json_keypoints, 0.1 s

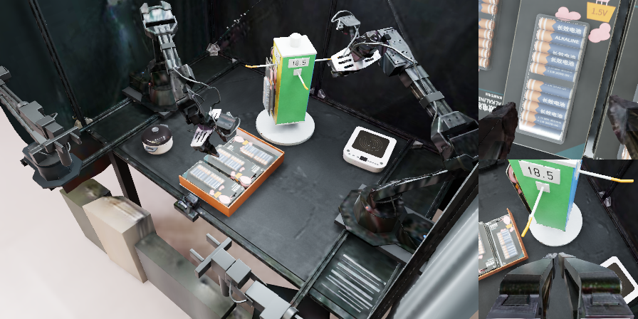R 131 -191 355, 23 55 -80, 92 -39 -1, 0. L -149 28 130, 30 -35 -89, -94 -28 -20, 55. Camera -758 -557 963, 53 44 -73, 64 -77 0
{"right": {"points": [103.7, -256.6, 451.8, 122.2, -186.9, 355.3, 140.6, -194.8, 355.2]}, "left": {"points": [-184.7, 70.0, 236.7, -184.4, 17.4, 122.6, -114.2, 38.1, 137.7]}}

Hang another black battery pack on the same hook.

{"right": {"points": [103.8, -256.6, 451.7, 122.3, -186.9, 355.2, 140.6, -194.8, 355.1]}, "left": {"points": [-210.1, 43.7, 236.1, -224.2, 7.5, 116.5, -151.1, 21.6, 127.3]}}
